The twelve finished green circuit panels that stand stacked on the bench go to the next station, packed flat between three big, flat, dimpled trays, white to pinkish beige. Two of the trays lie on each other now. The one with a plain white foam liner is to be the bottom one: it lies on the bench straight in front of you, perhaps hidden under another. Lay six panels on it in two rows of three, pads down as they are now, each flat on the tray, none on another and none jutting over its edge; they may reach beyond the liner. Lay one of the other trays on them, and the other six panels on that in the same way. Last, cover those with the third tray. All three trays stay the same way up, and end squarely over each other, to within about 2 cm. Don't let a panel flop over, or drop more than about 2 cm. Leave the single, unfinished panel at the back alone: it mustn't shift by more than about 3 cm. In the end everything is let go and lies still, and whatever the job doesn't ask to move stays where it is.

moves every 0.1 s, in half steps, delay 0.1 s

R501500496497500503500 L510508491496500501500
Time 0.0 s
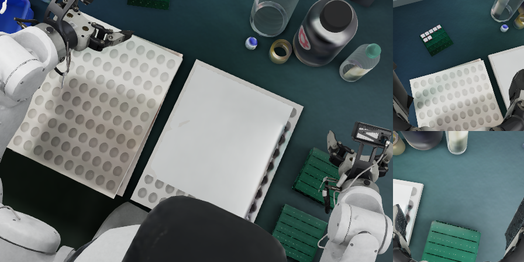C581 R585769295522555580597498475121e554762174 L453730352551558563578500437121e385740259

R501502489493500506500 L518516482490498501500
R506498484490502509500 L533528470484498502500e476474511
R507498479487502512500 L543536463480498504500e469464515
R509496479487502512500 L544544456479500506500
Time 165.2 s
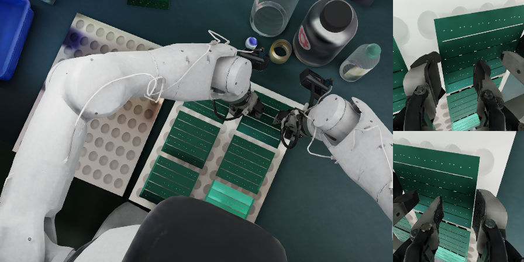C581 R548804306467592518585538463035e590696236 L531803313532593483585464461036e451695302

R512490492 L490490507
R509484495 L491482505
R507474496 L493472504
R507470496 L493466506
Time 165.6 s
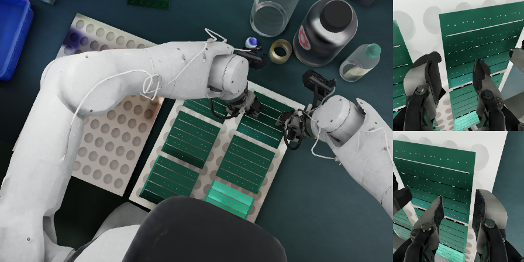C581 R549801305467593518585538463035e591695235 L529801314531594483585465461036e450694303

R506480498 L497476505
R504492499 L501488502
L500496500
L501496502
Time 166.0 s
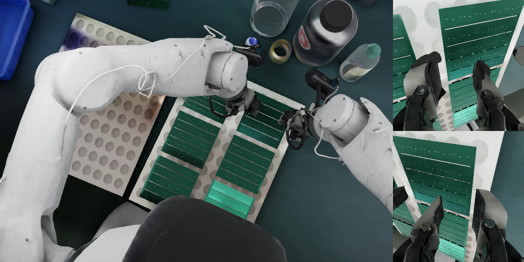C581 R550798305467593518585538463035e592693234 L529798314531594484585465461036e448691303

L501496502
L501496502
hold
hold
hold
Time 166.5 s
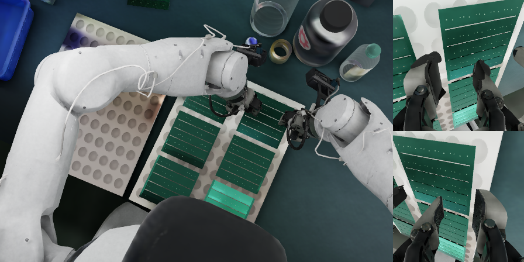C581 R550798305467593518585538463035e592693234 L529798314532593484585464461036e447691304

hold
R488500501 L486500502
R477500500 L472500504
R455498504502500499500 L449500510
R443498504 L435500512
R434500502 L429500514
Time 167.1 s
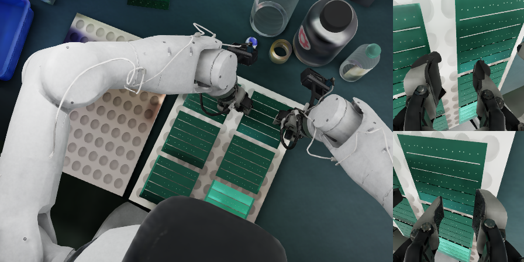C581 R544798306468593519585537462035e591693235 L520798316532593483585464461036e441689305

R438500503501500504500 L430500511499502498500
R438500503501500504508 L430500511499502498508
R438500503501498502508 L429502512500500500508
R436500502501498502513 L430502510500500500512
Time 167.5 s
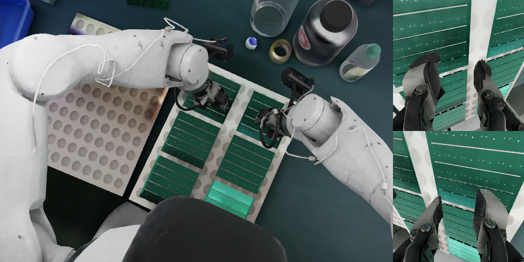C581 R534798306467592520584538462039e588694238 L508797318533593483584463460040e431686306

R436500502501498502509 L430502511500498500508e437496499
R438500501499498502512 L430500511500498500512e436498495
R437500504501498502508 L432500509499500498508
R439500505501500502511 L431500507499500498511
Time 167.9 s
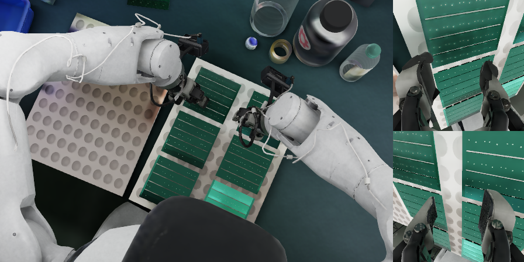C581 R522798307466592519584539462054e584696241 L494797320533593483584463460055e419685306

R438500503501500502508 L430500510500498500508
R439500505501498502511 L430500510500500500511
R438500503501498502508 L430500510500500500508
R441500504501500502512 L428502510498500501512
